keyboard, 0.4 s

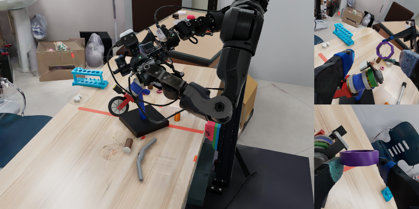R -59 514 1099, -84 37 -41, -55 -57 62, 44. L -81 444 978, -30 13 94, 88 -33 33, 59. Camera 776, 0 55 84, 100 0 0

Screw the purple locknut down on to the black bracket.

R> a19 r36 s36 i7 q16 j15 x44
